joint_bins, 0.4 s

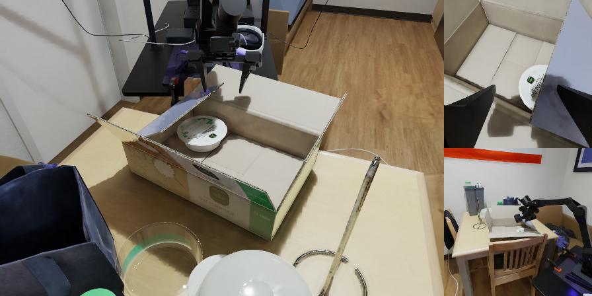R joints 11 116 101 -38 10 16, 526 70 166, 61 -6 -79, -14 -99 -3, 86. Camera 1230 71 562, -76 0 -65, 0 100 -1

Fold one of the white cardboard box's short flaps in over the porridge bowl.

133 141 107 162 134 136 254
